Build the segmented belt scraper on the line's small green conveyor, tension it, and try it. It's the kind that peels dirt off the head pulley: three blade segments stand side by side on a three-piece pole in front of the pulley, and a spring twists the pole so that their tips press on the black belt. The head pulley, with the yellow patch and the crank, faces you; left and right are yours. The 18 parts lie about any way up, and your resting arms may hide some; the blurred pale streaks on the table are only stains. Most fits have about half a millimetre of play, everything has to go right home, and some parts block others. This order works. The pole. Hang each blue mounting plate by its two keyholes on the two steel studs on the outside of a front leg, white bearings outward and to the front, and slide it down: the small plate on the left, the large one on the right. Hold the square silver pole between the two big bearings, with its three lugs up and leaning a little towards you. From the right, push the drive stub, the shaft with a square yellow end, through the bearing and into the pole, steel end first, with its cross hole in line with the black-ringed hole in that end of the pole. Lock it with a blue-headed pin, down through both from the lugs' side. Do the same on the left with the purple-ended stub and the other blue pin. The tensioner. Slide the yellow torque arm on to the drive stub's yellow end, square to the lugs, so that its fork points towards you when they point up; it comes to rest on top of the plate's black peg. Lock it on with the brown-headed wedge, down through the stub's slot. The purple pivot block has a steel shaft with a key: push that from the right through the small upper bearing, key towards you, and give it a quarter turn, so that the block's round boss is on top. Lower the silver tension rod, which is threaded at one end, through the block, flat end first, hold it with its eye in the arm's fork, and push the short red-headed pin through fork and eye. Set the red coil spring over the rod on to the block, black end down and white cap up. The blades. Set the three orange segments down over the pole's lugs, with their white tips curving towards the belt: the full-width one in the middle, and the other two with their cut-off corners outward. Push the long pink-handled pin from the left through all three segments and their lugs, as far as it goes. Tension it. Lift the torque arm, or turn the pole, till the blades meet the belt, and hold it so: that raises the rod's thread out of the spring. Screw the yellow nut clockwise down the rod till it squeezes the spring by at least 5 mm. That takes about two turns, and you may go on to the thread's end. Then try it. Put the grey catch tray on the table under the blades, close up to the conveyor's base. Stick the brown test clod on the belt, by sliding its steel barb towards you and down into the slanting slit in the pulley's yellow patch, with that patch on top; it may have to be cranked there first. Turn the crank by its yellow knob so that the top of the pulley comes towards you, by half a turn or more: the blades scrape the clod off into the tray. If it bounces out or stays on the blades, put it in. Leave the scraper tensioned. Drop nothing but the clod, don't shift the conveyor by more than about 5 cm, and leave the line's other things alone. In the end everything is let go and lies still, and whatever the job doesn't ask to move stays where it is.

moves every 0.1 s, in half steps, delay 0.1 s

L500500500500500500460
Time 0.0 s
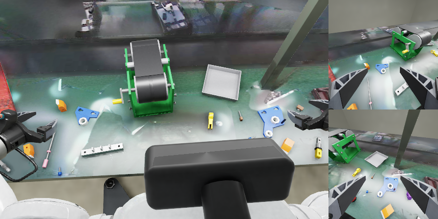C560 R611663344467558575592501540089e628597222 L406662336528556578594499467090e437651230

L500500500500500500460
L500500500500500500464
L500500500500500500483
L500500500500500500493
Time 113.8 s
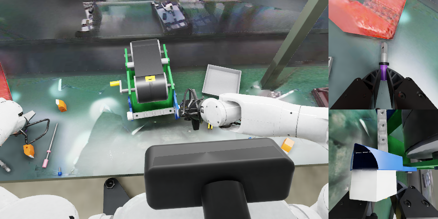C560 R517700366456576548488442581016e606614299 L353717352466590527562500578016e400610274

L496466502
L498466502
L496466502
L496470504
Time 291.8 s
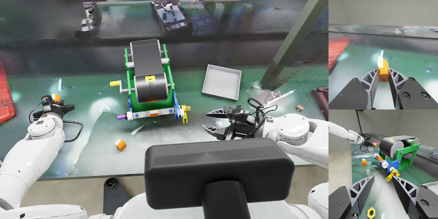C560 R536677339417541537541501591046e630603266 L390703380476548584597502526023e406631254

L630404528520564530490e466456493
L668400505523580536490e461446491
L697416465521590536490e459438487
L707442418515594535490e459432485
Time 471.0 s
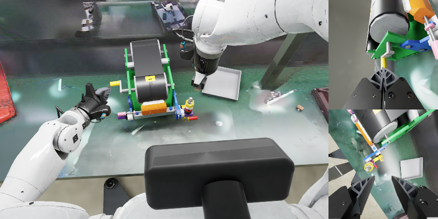C560 R531654363499600506538495592043e562541306 L449676374537533587506593463000e407633241

R504522556516472499500e519528519
R502522558516470499500e518532521
R503524560518470499500e520534522
R503524560518468499500e521536520
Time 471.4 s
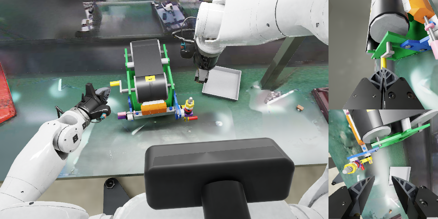C560 R532658375498598518518482597043e566547309 L449676374537533587506593463000e407633241

R505524561518466499500e523538520
R506526559518466497500e523540520
R508528557518466495500e523544520
R508530553516464495500e525546518
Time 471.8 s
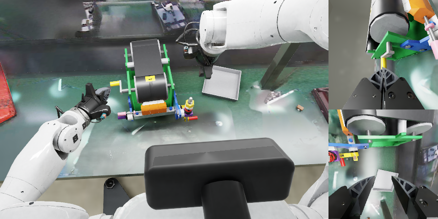C560 R534663387495595531492469595043e570554313 L449676374537533587506593463000e407633241

R514530551514464495500e525546516
R519532546515464493500e525546514
R523536540513466491500e525546512
R525540534511466491500e525548510
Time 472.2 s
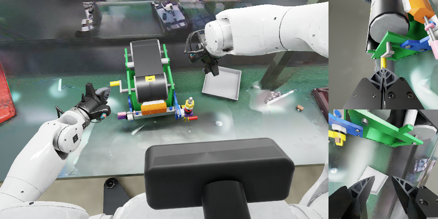C560 R537668397491591539464460584043e575563316 L449676374537533587506593463000e407633241

R530542528509466489500e525548508
R536544523509466487500e526546506
R541546517507468485500e524546504
R547548510503470484500e524546502
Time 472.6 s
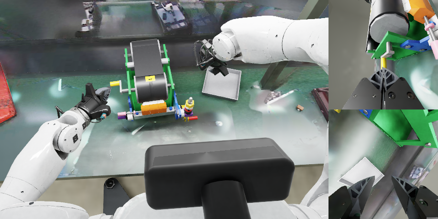C560 R544676403489590543440460569044e580572317 L449676374537533587506593463000e407633241

R550550506501470484500e524544500
R556550502501472482500e522542498
R558550496500474480500e522540496
R559548490498476480500e520538496
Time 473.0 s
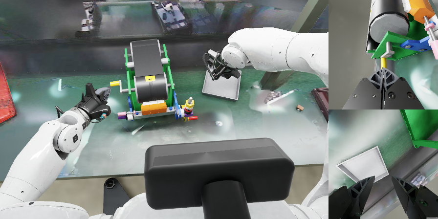C560 R555686404492590542421469552044e585580317 L449676374537533587506593463000e407633241

R561548489495478482500e521536494
R563546487495480482500e519534493
R561542485495482482500e517530493
R556538482493484483500e515526493
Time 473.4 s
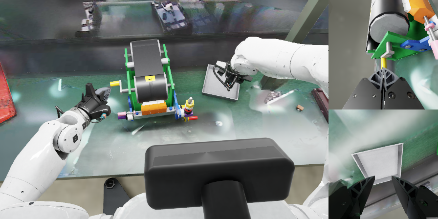C560 R568695402500592539409483539044e589587316 L449676374537533587506593463000e407633241

R551534484493486485500e513524493
R547530486495488488500e513522493
R541526485495490490500e511518493
R533520486497492492500e508514495
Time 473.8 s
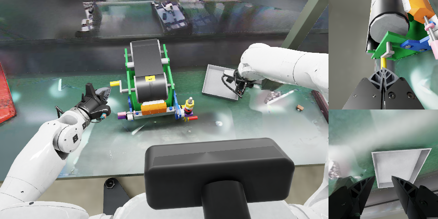C560 R578701399506593536405495529044e591591315 L449676374537533587506593463000e407633241

R523514492498494494500e506510496
R511510493e502508498
R502508496e500506500
R498504498
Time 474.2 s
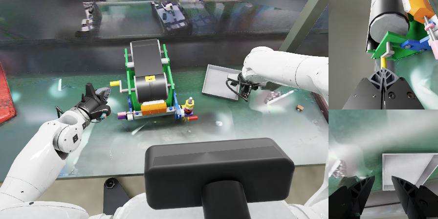C560 R583704397509593535403499526044e592593314 L449676374537533587506593463000e407633241

R498504498
hold
hold
hold
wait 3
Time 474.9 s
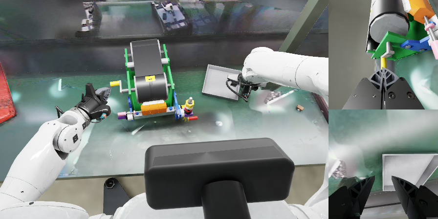C560 R583704397509593535403499526044e592593314 L449676374537533587506593463000e407633241

hold
R497518492498500500483
R495534484498500500483
R493536483498500500490
R497530492
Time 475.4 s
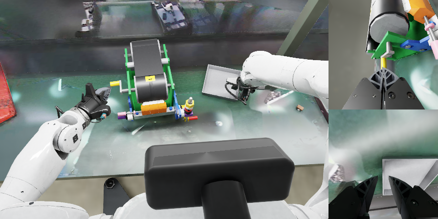C560 R582708395509594534404499526028e592595314 L449676374537533587506593463000e407633241

R500524500
R500522498
R500516500
R498514502
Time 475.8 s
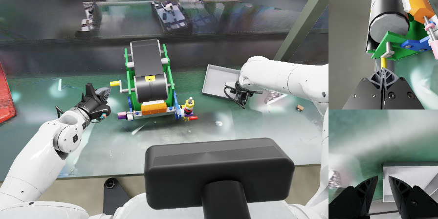C560 R582713394509594533404500526028e590599314 L449676374537533587506593463000e407633241

R500512504
R500512504
R500510504
R498510506
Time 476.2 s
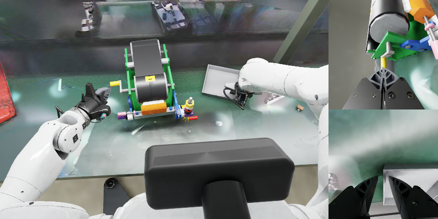C560 R583715395509594534404500526028e588601315 L449676374537533587506593463000e407633241

R498508504
hold
hold
hold
